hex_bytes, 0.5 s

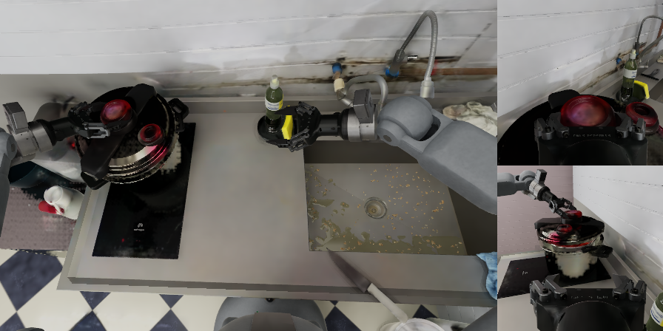R 19 594 382, -89 38 25, 27 0 96, 86. L -405 609 459, 66 44 62, 68 0 -73, 80. Camera 899, -6 91 42, 100 7 0

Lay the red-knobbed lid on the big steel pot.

80080080080080080027D6537D08BF7FA8007FB8E2
